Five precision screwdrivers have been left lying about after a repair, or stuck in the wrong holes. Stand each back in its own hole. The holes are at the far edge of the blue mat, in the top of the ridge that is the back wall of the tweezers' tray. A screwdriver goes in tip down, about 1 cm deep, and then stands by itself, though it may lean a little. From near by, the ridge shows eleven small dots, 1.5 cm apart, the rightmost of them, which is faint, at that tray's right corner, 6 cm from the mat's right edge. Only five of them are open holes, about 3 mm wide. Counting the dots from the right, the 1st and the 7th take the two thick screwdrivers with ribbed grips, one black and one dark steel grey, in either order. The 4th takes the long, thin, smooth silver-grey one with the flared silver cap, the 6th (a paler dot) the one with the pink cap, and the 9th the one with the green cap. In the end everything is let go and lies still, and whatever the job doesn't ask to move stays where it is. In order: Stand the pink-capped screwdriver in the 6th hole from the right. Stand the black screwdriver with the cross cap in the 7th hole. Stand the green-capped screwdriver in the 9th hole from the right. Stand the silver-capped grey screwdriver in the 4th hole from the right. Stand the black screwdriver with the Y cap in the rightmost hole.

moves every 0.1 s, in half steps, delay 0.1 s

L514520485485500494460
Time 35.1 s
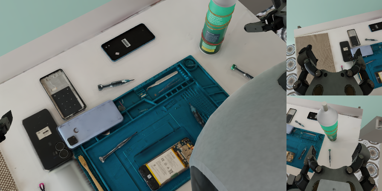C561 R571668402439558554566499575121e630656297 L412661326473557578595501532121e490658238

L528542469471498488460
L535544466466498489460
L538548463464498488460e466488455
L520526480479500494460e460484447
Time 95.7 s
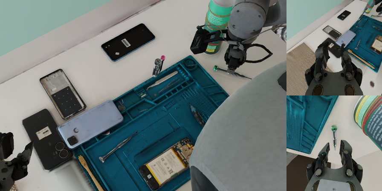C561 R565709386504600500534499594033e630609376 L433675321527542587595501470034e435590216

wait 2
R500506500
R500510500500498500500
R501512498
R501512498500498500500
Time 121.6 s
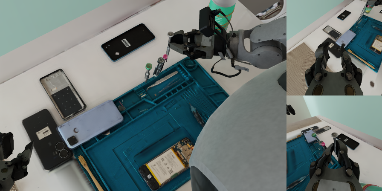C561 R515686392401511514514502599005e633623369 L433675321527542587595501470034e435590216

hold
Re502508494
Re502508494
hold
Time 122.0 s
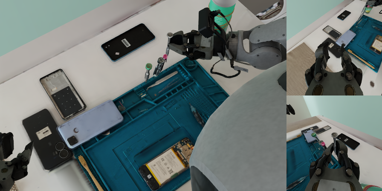C561 R515686392401511514514502599005e633624368 L433675321527542587595501470034e435590216

hold
hold
hold
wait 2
R500502497499500502507
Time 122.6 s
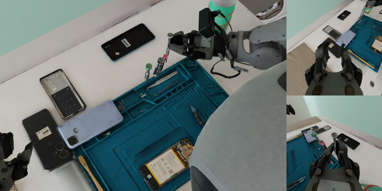C561 R515686392401511513514502599005e633624368 L433675321527542587595501470034e435590216

R500506493
R498506489
R500506487
R501506488
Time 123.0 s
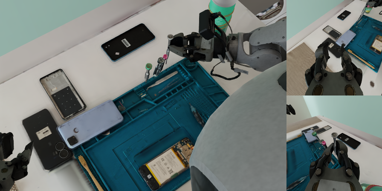C561 R515687391401510514514503599006e633625368 L433675321527542587595501470034e435590216

R500508487498500499500
R500508490
R499508492
R499508494
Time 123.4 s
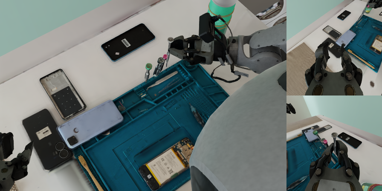C561 R515689389401511513514503599006e633625367 L433675321527542587595501470034e435590216

R500506497
R501504498
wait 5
R501502498
R502504497
R501506498
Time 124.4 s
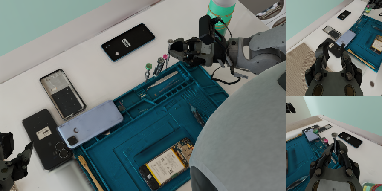C561 R515690388401511514514503599006e633626367 L433675321527542587595501470034e435590216

R500506500
hold
R501504498
R501504498
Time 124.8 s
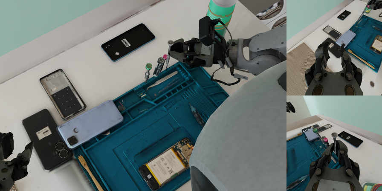C561 R515691389402511514514503599006e633626367 L433675321527542587595501470034e435590216

R500506500
R500506500
R500508500
R501510498
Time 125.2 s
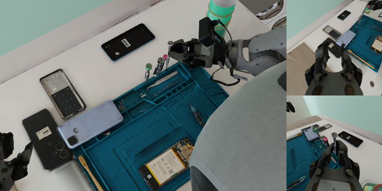C561 R515691389401510514514503599006e632627367 L433675321527542587595501470034e435590216

R501510498
R501510498
R501510498
R500508500
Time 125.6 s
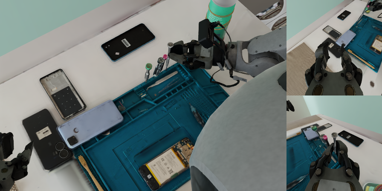C561 R515693388402510514514503599006e631628367 L433675321527542587595501470034e435590216

R500508500
R501506498
R501506498
R501506498
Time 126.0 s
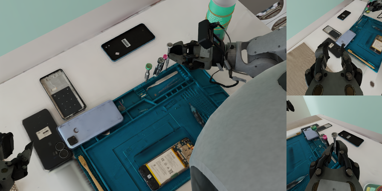C561 R515693389401510514514503599006e631628367 L433675321527542587595501470034e435590216

R501506498
R501506498
R503506500
R503506500
R503506500
R503506500498500499514
R503504500498500499508
R504500498
R503498500
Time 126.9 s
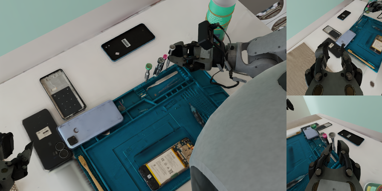C561 R516694388402511514514503599014e631628367 L433675321527542587595501470034e435590216

R511498498
R520496497
R534494491505494496500
R544492485510488493500
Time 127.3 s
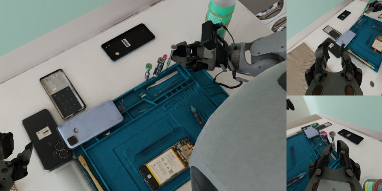C561 R520694387401512512512502599014e634626367 L433675321527542587595501470034e435590216

R540492487517482488504
R531494486522478484500
R522492484524476485507
R520492480524474485505
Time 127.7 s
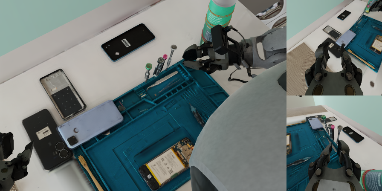C561 R527694383402522499496487599019e639620367 L433675321527542587595501470034e435590216

R518492479524474485508
R517492480524476485506
R514492478524476485507
R512492477524474485505
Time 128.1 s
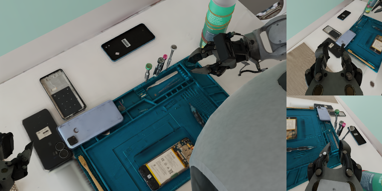C561 R531695378408535485474472592028e641615367 L433675321527542587595501470034e435590216

R509494474525474484506
R509494474525476484500
R507492470524474485500
R507492470522474487500
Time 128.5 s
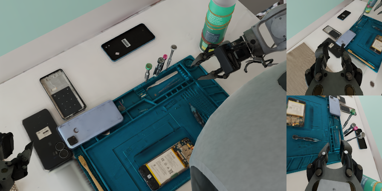C561 R534695372417551476453461579034e643611367 L433675321527542587595501470034e435590216

R506492472522474487500e508494496
R504494471524474485500e505498496
R502494471525476486500
R501494468524474485500
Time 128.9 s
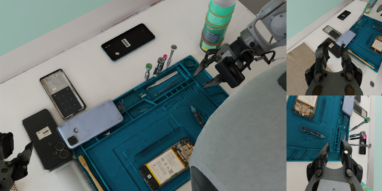C561 R536696366430565472434455561034e644610367 L433675321527542587595501470034e435590216

R500492470524474485500
R497492470524474488500
R500494467522472487500
R500498467524472485500
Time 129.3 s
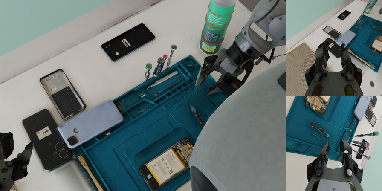C561 R538697360444578472419456539034e642609369 L433675321527542587595501470034e435590216

R498498466524472485500
R499498464524472485500
R498498466522472487500
R499500464521472486500
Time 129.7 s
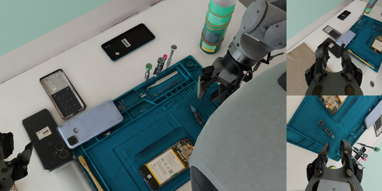C561 R539698355460589478409462514034e637611372 L433675321527542587595501470034e435590216

R499502464522474484500
R496502465524472485500
R498504463522472487500e441502528
R499508464521472486500e425482537
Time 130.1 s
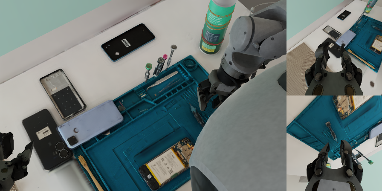C561 R540699349474596488404473492034e627612376 L433675321527542587595501470034e435590216

R501510468523470482500
R500512473525470484500
R498514473524470485500
R500516477521472486500e397474518
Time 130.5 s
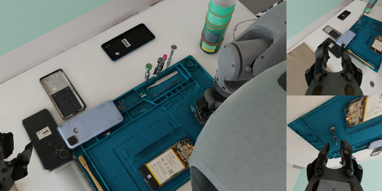C561 R541703344488599501405489470034e611609381 L433675321527542587595501470034e435590216

R498512486514482491500e420476510
R496510495509490494500
R498512499505494496500
R500512497502496497500
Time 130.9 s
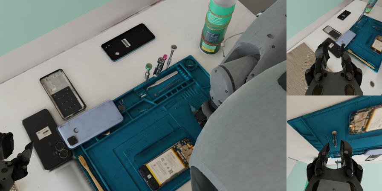C561 R541705342492599508408496461034e598606383 L433675321527542587595501470034e435590216

R501512496502496497500e458472503
R501510496e449462502
R500508503504494498500
R500508500504494498500
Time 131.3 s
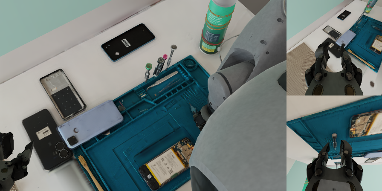C561 R542708342494599509409498459034e591603383 L433675321527542587595501470034e435590216

R500504497e474486498
Re480484500
hold
hold
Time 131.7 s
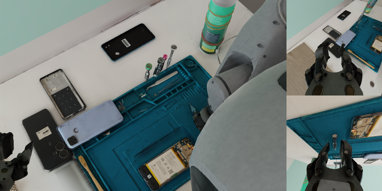C561 R542708342494599510410499457034e588601383 L433675321527542587595501470034e435590216

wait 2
R500504500
R501508498
R501512498e468482496
R502514497e458474493
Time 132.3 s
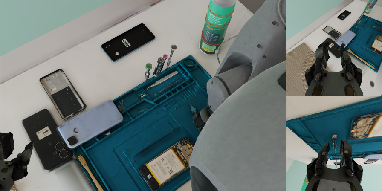C561 R542710341494599509409498458034e587600383 L433675321527542587595501470034e435590216

R500510503
R502510501
R501512498
R501512498e470488493
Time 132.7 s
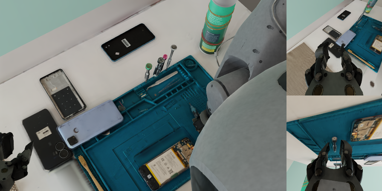C561 R542712341494599510410499457034e582598382 L433675321527542587595501470034e435590216

R501512498e467484490
R502508504
R500508503
R500508500
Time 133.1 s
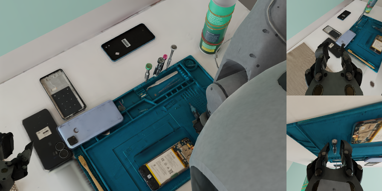C561 R542714341494599510410499457034e578597381 L433675321527542587595501470034e435590216

R500508500
R502506501e484492495
R502506501e482490494
R500504503
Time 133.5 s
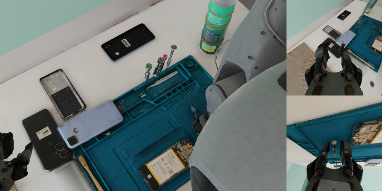C561 R542715341494599510410499457034e577597380 L433675321527542587595501470034e435590216

hold
R500500500
hold
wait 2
R500500500500500500466
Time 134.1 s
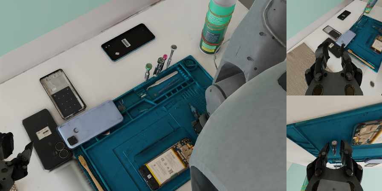C561 R542715341494599510410499457034e576596380 L433675321527542587595501470034e435590216

R500500500500500500466
R494498498499500502479
R497498498499500502484
R497498498499500502484
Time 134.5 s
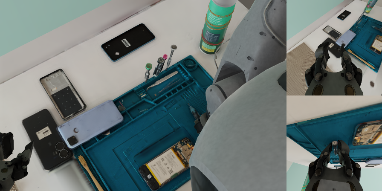C561 R542715341495599510410500457017e576596380 L433675321527542587595501470034e435590216

R497498498499500502484
hold
Re492494497
Re492494497
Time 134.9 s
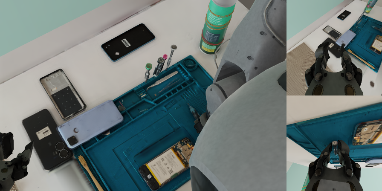C561 R542715341494599510409498458017e576596380 L433675321527542587595501470034e435590216

hold
hold
hold
hold
hold
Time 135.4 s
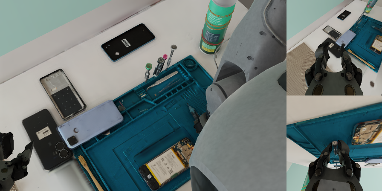C561 R542715341494599510410499457017e576595380 L433675321527542587595501470034e435590216

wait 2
R500494500
R499486502499502502490
R498478503496506502490
R498472503495508504490
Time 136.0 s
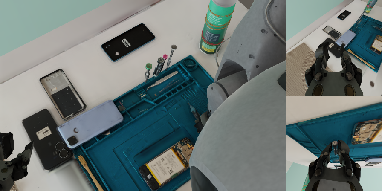C561 R543713341494599508409498459017e578593381 L433675321527542587595501470034e435590216

R495468504492510507490
R495468504488514509490
R494468508487518510490
R493470510484522511490
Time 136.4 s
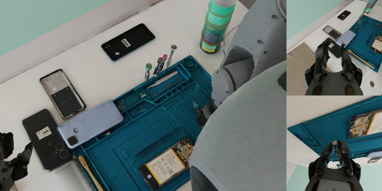C561 R543707341490599501406491468017e586589383 L433675321527542587595501470034e435590216

R492470511482524514490
R492468517482524514490
R496468519480526513490
R494470521479526514490
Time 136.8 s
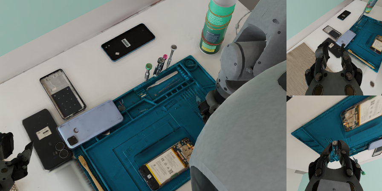C561 R541701342480597489403479487017e600586384 L433675321527542587595501470034e435590216

R495470524479526514490e592502494
R495472526479528514490e591508488
R491472528481528516490
R490474533481528516490
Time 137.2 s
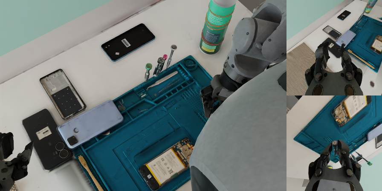C561 R540695345467592478405468509017e616586382 L433675321527542587595501470034e435590216

R494478535481528516490
R494480538481528516490
R494482538480528517490
R494482538480530517490
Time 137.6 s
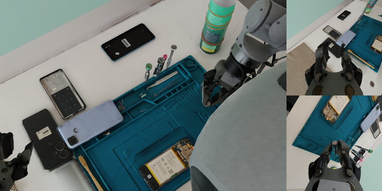C561 R538690350452583471414461531017e629588378 L433675321527542587595501470034e435590216

R497484538481530516490
R495486536481528516490
R495488536481528516490
R497488538482528514490
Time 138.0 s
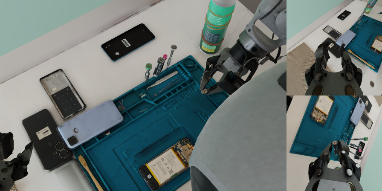C561 R536686356437572471427457553017e638591374 L433675321527542587595501470034e435590216

R494488538482528514490
R494488538482528517490e528522479
R494490538482528517490e524522481
R494492538481530516490
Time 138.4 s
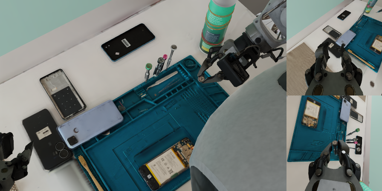C561 R534683363423559476445458572017e643594371 L433675321527542587595501470034e435590216

R494496538482528514490
R494496538482528514490
R494496538482528514490
R495498536482526514490
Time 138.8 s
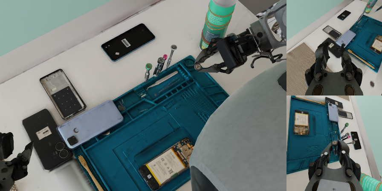C561 R532681370413547485466465587017e644596370 L433675321527542587595501470034e435590216

R495498536482526514490
R495498536482528514490
R495498534484528515490
R495498534484526515490
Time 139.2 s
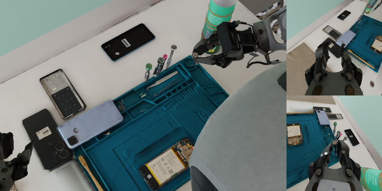C561 R530679378406535498489475596017e644599370 L433675321527542587595501470034e435590216

R495498534484526515490
R492498534484528515490e494522501
R492500531484528515490
R492500531485528516490
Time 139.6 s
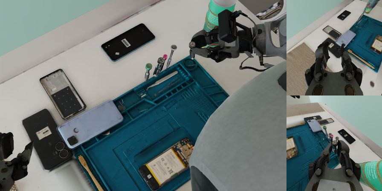C561 R528678385404524515512487598017e642602371 L433675321527542587595501470034e435590216

R488504529486526515490
R486504529485526516490
R482508527488526516490
R483512522490522513490
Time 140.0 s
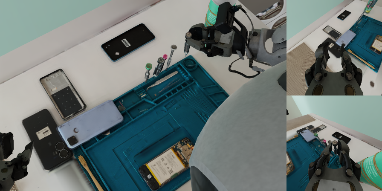C561 R526678393407515533533499594017e638607373 L433675321527542587595501470034e435590216

R487510510493512510490
R494512508498506503490
R496514509
R496512509499502502490
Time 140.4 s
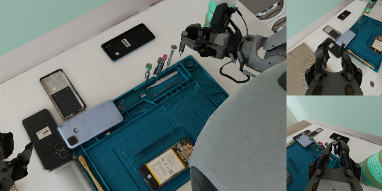C561 R524680394408513538539504592017e634611374 L433675321527542587595501470034e435590216

R496510509
R495510506
R495510506
R495510506499502502490
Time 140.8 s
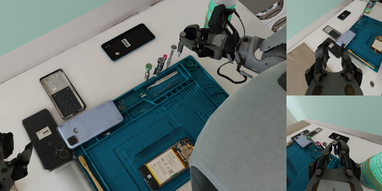C561 R523682396408512538539505592016e632612374 L433675321527542587595501470034e435590216

R497508508
R498502503
Re506506495
hold
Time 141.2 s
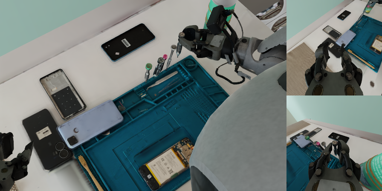C561 R523683396409512539540505592016e631613374 L433675321527542587595501470034e435590216

hold
hold
hold
R503504500500500500505
R505508496
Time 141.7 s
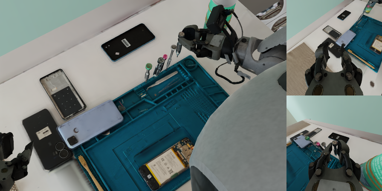C561 R523684396409512539540506591017e632614374 L433675321527542587595501470034e435590216

R505508496
R502510497
R501512496499500502500
R501512496
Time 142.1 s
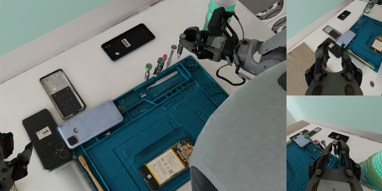C561 R524685396409511539540506591017e631615374 L433675321527542587595501470034e435590216

R501512498
R500510500
R498506499
hold
